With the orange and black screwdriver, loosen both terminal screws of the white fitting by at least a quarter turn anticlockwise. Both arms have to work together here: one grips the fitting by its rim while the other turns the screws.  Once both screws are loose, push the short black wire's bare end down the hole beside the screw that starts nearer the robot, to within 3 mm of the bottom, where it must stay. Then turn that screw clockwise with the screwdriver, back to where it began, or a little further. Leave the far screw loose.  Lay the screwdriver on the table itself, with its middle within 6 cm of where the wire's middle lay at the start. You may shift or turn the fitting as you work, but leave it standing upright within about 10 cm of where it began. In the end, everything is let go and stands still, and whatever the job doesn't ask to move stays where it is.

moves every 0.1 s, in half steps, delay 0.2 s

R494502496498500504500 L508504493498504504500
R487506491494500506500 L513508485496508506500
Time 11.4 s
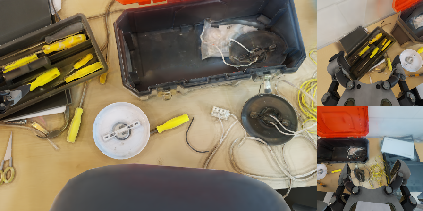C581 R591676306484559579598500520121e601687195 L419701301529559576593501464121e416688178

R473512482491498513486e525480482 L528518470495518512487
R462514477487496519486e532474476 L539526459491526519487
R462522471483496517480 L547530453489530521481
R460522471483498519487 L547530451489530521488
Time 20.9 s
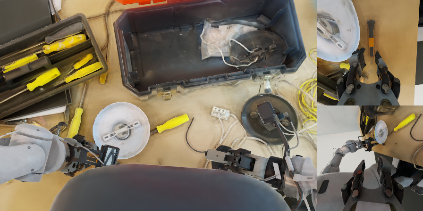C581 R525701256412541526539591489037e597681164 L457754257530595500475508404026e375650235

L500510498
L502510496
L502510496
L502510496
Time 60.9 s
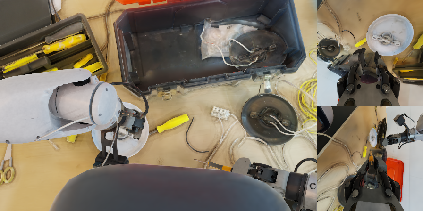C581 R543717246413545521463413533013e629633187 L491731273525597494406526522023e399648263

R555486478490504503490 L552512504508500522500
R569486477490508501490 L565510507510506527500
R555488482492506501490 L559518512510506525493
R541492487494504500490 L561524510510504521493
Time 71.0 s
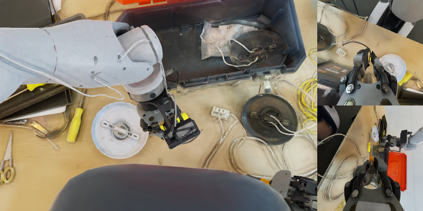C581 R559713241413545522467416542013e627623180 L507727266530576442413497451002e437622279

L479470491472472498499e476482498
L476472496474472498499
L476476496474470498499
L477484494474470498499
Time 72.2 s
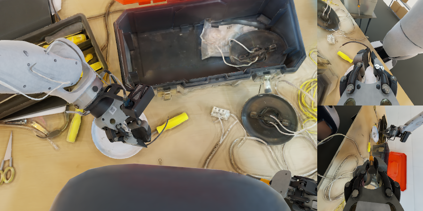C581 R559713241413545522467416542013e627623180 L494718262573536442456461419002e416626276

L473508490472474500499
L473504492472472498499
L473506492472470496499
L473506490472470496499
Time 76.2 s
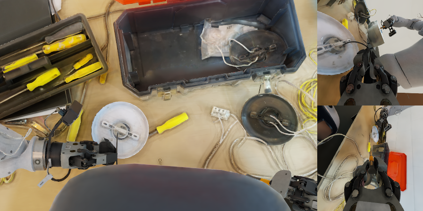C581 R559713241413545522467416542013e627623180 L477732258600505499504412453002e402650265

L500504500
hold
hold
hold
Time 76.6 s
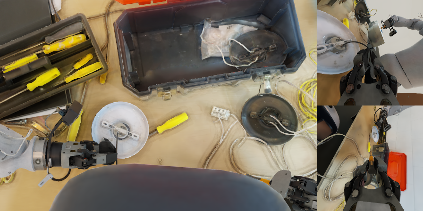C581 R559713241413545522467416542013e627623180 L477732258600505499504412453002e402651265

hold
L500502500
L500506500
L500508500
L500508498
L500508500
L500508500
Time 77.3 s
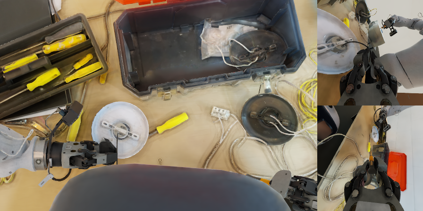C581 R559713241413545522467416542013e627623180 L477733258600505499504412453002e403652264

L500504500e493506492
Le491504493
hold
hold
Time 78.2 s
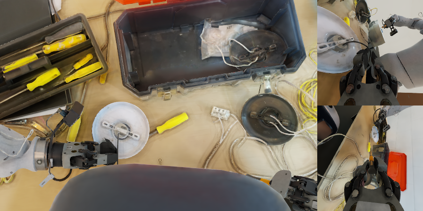C581 R559713241413545522467416542013e627623180 L477735257600505498504412453009e402653263

hold
hold
hold
hold
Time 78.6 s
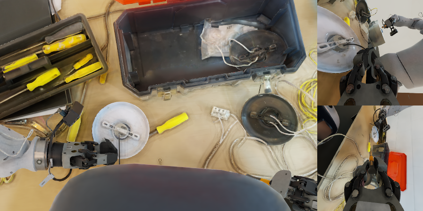C581 R559713241413545522467416542013e627623180 L477735258600505499504412453003e402653263

L500500500500500500507
L500500500500500500507
L500500500500500500505
hold
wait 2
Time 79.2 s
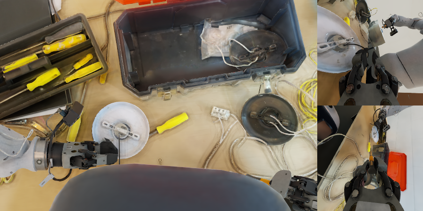C581 R559713241413545522467416542013e627623180 L477735258600505498504412453009e402653263

R496502500 L498500500500500500507
R492504503 L498500500500500500507
R465510511510494495490 L486498501500500500508
R439518518520490493490 L474498500500500500505
R449508514514492497490 L478500502
R449508514514492499490 L476500502
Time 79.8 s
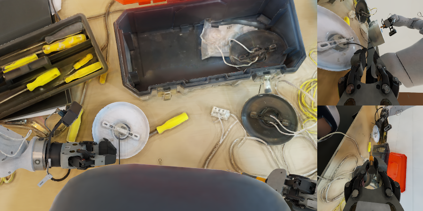C581 R554716243415547522462415535013e628625182 L475734258600505498503412453019e401653263

R441516520520490495490 L470500502498500502500
R423516522522486494490 L462502507
R451508514512492497490 L476500504
R451506516514492497490 L481502509497500508500
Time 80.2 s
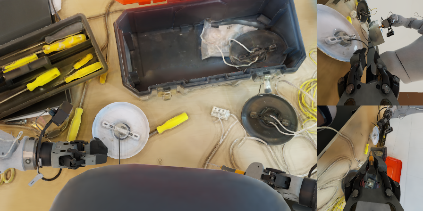C581 R544719246415548522456413522013e628632186 L469734258600505498504411454019e398652262

R443516522520490493490 L477502514493500515500
R423514524522486496490 L475502518491502517500
R449506514514492499490 L487500509495502510500
R451508516514492497490 L486504505493504515505e563482538
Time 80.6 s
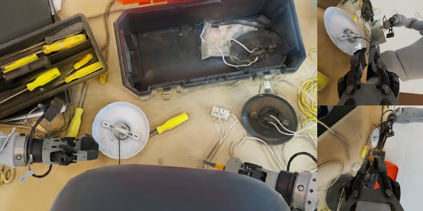C581 R535722249416550522452413511013e628638191 L465735261599511500510410457019e400649264

R441516520520490493490 L479506514489500519505e587482542
R425514523522488494490 L479506518494500525500
R451506514514492499490 L486504505497502516500
R478500506 L494500498
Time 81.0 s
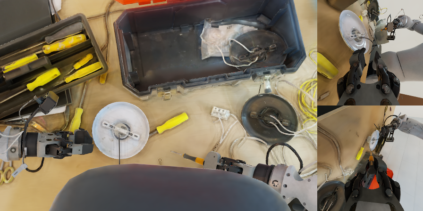C581 R523726254417551523447415495013e627647198 L461736264597524500523410462024e414645273

hold
hold
hold
hold
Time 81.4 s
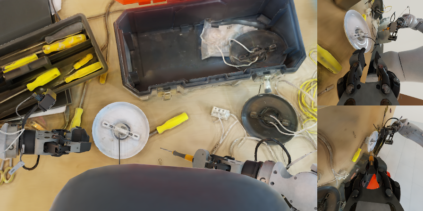C581 R520726254416550523448415493013e626650200 L460736264596527499524411462024e418643274

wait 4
R494502502502498498490 L498500502496498502500
R486504505504498498490 L498502502494496506500
R469508510510496497490 L494504506489490513500
R457512515514492495490 L492504507489482519500
R469508508508494497490 L494502506487490511500
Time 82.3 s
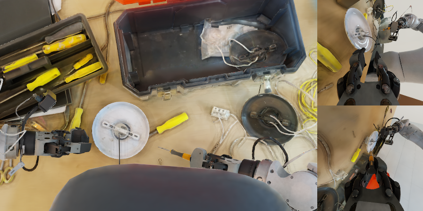C581 R518727256417551524446417489013e625652202 L460736265595531502530411466024e419641275

R486500503 L498500502490498503500e307452434
R484506505504498498490 L495498516488490503500e325452440
R472510508508496495490 L494494530488482507500e382456454
R467506508510494497490 L494490532489480509500e442460476
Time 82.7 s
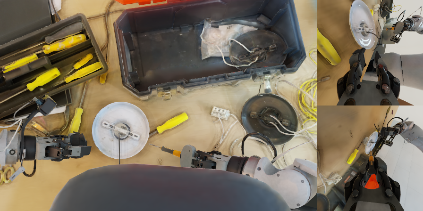C581 R513728257417551524445418483013e623657206 L459739262592539502538412473024e412636273

R478504506506496500490 L499490516494488504500
R484504505504498500490 L497498508491488511500
R486506505504498498490 L490504507485484517500
R488504503e495500520 L494502502489490515500e490472495
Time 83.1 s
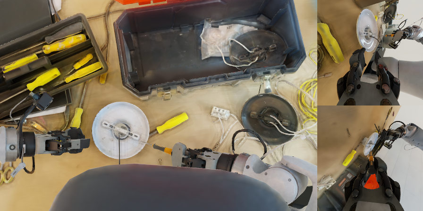C581 R509729259417551524444420477013e621660209 L458738267589545510546413485024e401630269

R494500502e499492518 L492504503489488515500e475472488
L493500515485480515500
L497498508489486511500
L494502504489488513500e483474489
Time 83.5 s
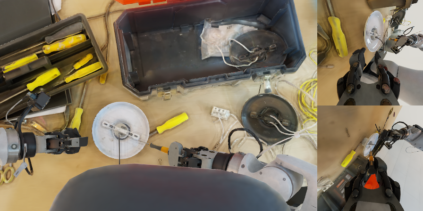C581 R507730259418552524444421476013e620660211 L456739268581557513557418498024e401625269

L490506505485484517500e475470484
L499496512491486509500
L501496508496492504500
Re501490514 L496500504494494506500e481490487
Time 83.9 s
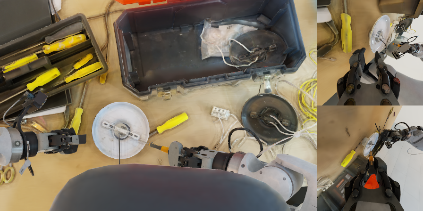C581 R507730259418552524444421476013e620659212 L455740268575565514564424510024e400620268

Re501490514 L498500502496496504500e481492487
L501496508
hold
R500502496
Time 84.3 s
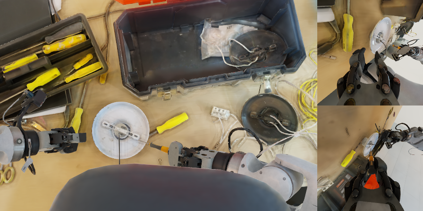C581 R507729260418551524444421476013e621659213 L454740269573567514566426513024e398619267

hold
hold
hold
hold
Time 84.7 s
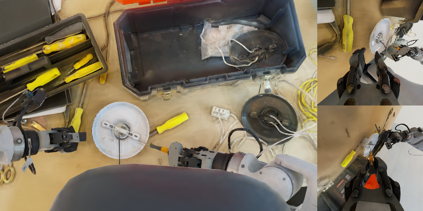C581 R507730259418552524444421476013e621658213 L454740269573567515566426513024e398619267

hold
R492504503 L510508501
R484508505 L520518505
R478514508 L525522506
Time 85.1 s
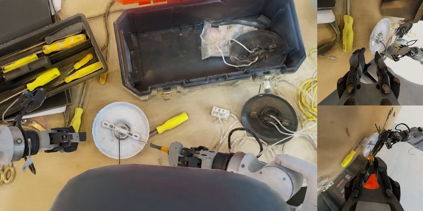C581 R506730259418551524444421476013e620659214 L455740269573567515566426513024e398620267

R478516508 L521518507e496520498
R480514505 L516514505500500502500e492516495
R484512505 L512510505
R488510503e490500523 L510508503
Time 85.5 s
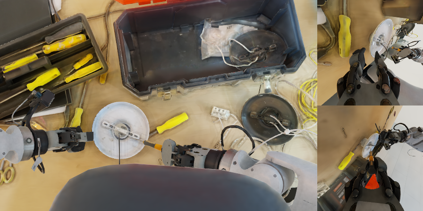C581 R502732261418551524444421476013e618661217 L459744270572568515566426513024e399623268

R490508503e492496525 L508508503
R492506505 L510508505
R492506507502500500490 L510510505
R492508505 L508510505
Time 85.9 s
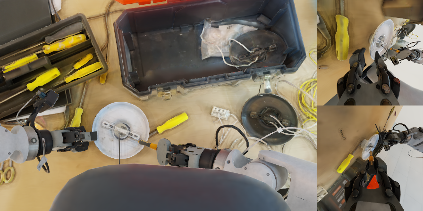C581 R500733261417551524444421476013e616662220 L460746270572567515566426514024e399625268

R494506500 L506508504
R498506498 L504504502500500500476
R500504500e499494510 L502502502500500500476
R502504500e499494510 L502500504502500500486
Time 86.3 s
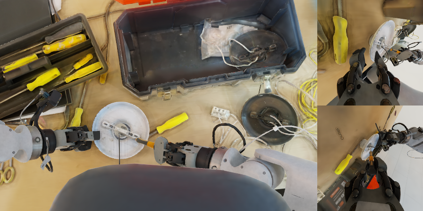C581 R499734262417551524444421476013e615663222 L462747270572567515566426514014e399626269

L502500504502500500495
L502500502500500500495
L502500502500500500495
hold
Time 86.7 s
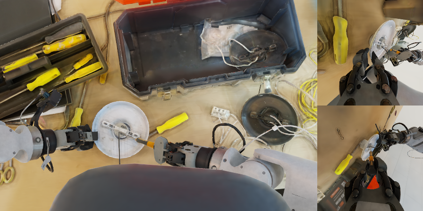C581 R499734262417551524444421476013e615662222 L462747270572567516566426514005e400626269

hold
hold
hold
hold
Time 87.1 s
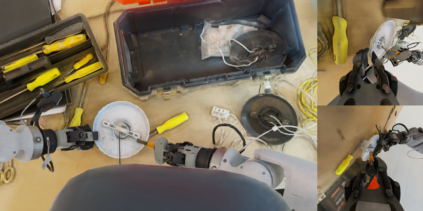C581 R499734262418551524444421476013e615662222 L462747270572567516566426514005e400626269

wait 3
R496502502502500498490
R492504507
R491502509
R492502507
R492502505e493494519
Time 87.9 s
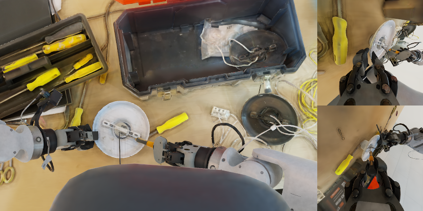C581 R498735263418552524443422475013e614663224 L462747271572567516566426514005e400626269

R492502505e493494521
R494500502
R494500502
R496502500
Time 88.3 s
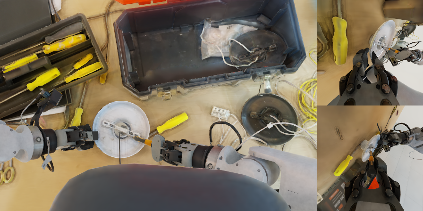C581 R497735264418552525443422475013e613662226 L462747271572567516566426514005e400626269

R496502500
hold
Re499494510
Re499494508
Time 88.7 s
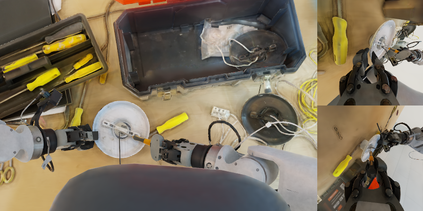C581 R497736264418552525443422475013e613662227 L462747271572567516566426514005e400626269

hold
hold
hold
hold
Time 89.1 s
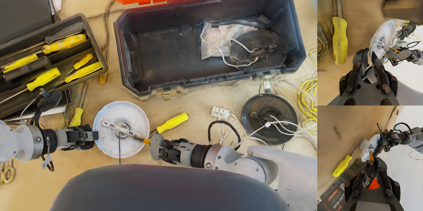C581 R497736264418552525443422475013e612662227 L462747271572567516566426514005e400626269

R498500500500498500490
hold
hold
R498500500
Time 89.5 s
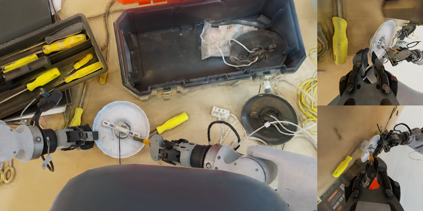C581 R496736264418552524443422475013e612662228 L462747271572567516566426514005e400626269

hold
Re499494510
Re499494508
hold
hold
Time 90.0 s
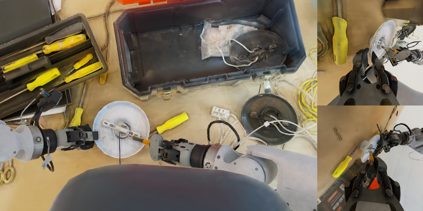C581 R496736264418552524443422475013e612661229 L462747271572567516566426514005e400626269

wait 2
R500500500502498500490
R500500500506496498490
R500500500502498500490
R498500500496502502490
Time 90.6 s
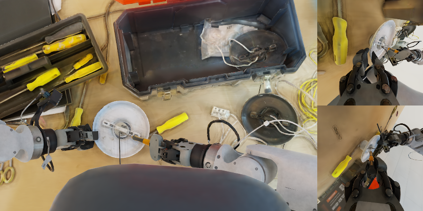C581 R496736264418552524443422473013e612661229 L462747271572567516566426514005e400626269

R498500500482510507490
R498500500473516510490e500502498
R500500500455526517490
R500500500443532522490
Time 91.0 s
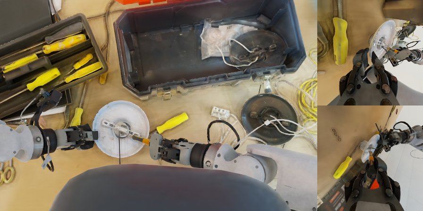C581 R496736264417551523445418485013e612662228 L462747271572567516566426514005e400626269

R502500500465520515490
R502500498492506505490
hold
hold
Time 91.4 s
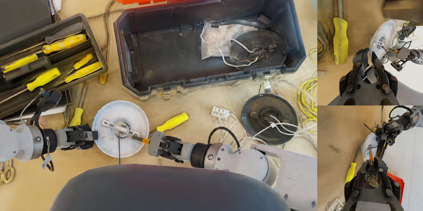C581 R496736264416548523453413514013e612663227 L462747271572567516566426514005e400626269

hold
hold
R500500500486508505490
R500498502472516508490
R500498502455526517490
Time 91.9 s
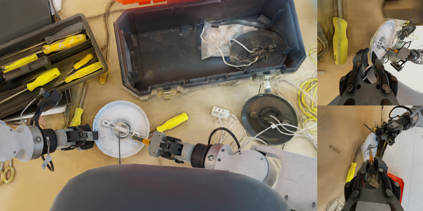C581 R496736264416548523455412518013e612663226 L462747271572567516566426514005e400626269

R500498502443534522490
R500500500438536525490
R500500500438538527490
R500500500438538527490
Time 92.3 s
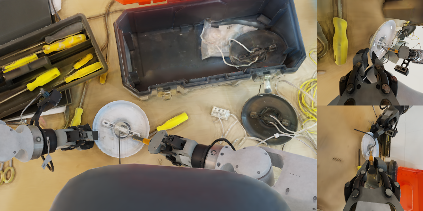C581 R496736264414545525476423559013e612665223 L462747271572567516566426514005e400626269

R498500500438538525490
R498500500465520515490
R498498500490504505490e499508486
Re499506490
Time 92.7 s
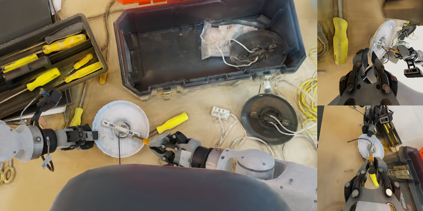C581 R496736264414542528503449586013e613668220 L462747271572567516566426514005e400626269

hold
hold
hold
R500498498488508507490
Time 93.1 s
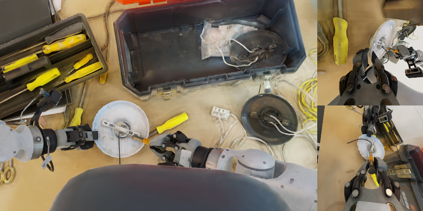C581 R496736264414542528503450587013e613669218 L462747271572567516566426514005e400626269

R498500498475518512490
R498500500455528517490
R498498500441534522490
R500498500438538525490
R500500500438538525490
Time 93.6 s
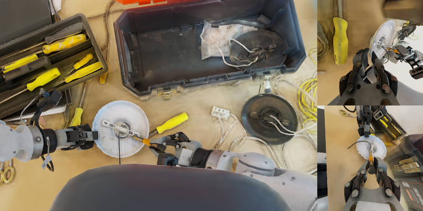C581 R495735264414541531521474594013e612670216 L462747271572567516566426514005e400626269

R500500500438538525490
R500500500438538525490e496518466
R500500498465522515490e496514474
R500500498490506505490
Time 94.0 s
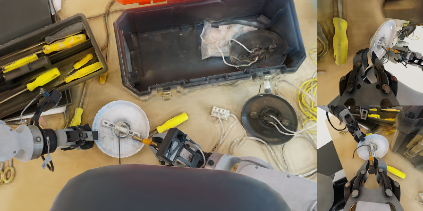C581 R495735264416541536550528582013e612673212 L462747271572567516566426514005e400626269

hold
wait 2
R500498500514494497490
R500498500530488496490
R500498500528488494490
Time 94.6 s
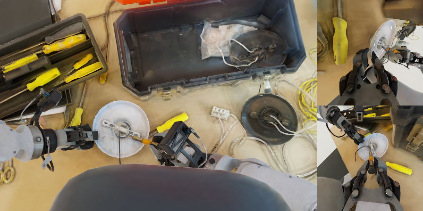C581 R495735264416541537550529582013e612674210 L462747271572567516566426514005e400626269

R500498502518490493490
R500498504498500500490
R502500504484510507490
R502500502479514510490
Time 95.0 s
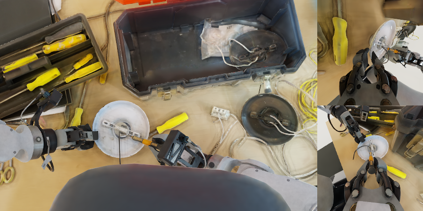C581 R495735263415538537546518587013e612674210 L462747271572567516566426514005e400626269

R502500500477514510490
R500500500486508505490
R500502500
hold
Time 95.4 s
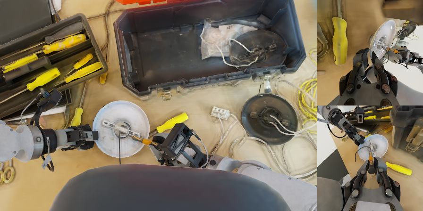C581 R495735264416538538551532580013e612674209 L462747271572567516566426514005e400626269

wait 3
R500500500516494499490
R500498500530486498490
R500498500526486496490
R500498502520490495490
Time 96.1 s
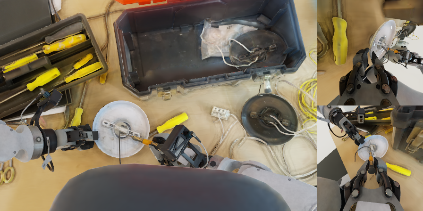C581 R495735263415535539548523585013e612674209 L462747271572567516566426514005e400626269

R500498502500500500490
R500498502482510507490
R500498502479514510490
R500500500479514510490
